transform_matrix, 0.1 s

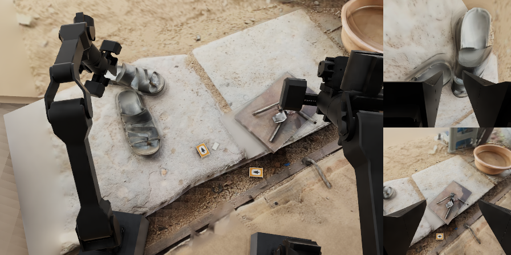R 353 -222 363, 73 1 -68, 1 -100 0, 86. L 488 346 97, 15 -15 -98, 97 -16 18, 30. Camera -27 6 905, 42 6 -91, 14 -99 0
right matrix: 0.678 0.014 0.735 0.353 0.009 -1.000 0.011 -0.222 0.735 -0.001 -0.678 0.363; gripper: 0.086
left matrix: 0.180 0.972 0.153 0.488 0.977 -0.158 -0.146 0.346 -0.118 0.176 -0.977 0.097; gripper: 0.030

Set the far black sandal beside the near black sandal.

left matrix: 0.112 0.985 0.132 0.497 0.980 -0.088 -0.178 0.353 -0.164 0.150 -0.975 0.084
